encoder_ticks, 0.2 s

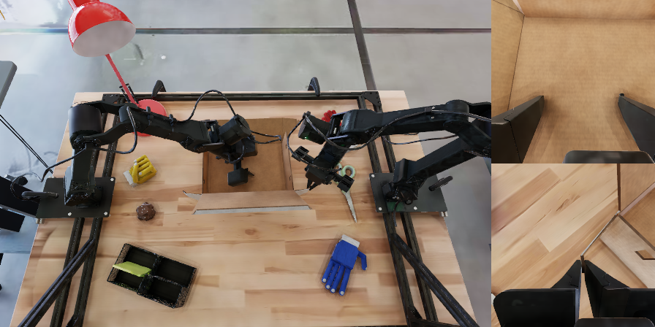R joints -20 83 44 -42 -28 -67, 9 -197 70, -40 29 -87, 64 77 -4, 3. L joints 16 120 70 -5 8 12, 110 -22 14, 2 -58 -81, -100 -3 0, 75. Camera -253 8 834, 40 -2 -92, -2 -100 1
1822,2989,2551,1566,1728,1283,3,2226,3414,2849,1988,2141,2179,75

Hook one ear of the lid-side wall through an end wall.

1813,3043,2601,1511,1713,1156,0,2223,3424,2858,1965,2136,2179,76
